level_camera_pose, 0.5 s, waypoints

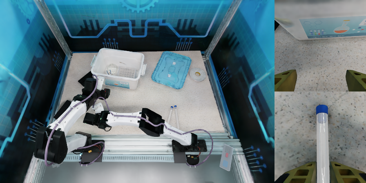R -227 938 346, -20 84 51, 90 -5 44, 14. L -225 827 485, 16 71 68, 97 0 -23, 58. Camera 959, 0 87 50, 100 0 0
R443735336480584551590495544014 L444707371516571568597500477058

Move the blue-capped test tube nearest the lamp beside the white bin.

R440734333472586543586503551008 L444707371517571569597500477058
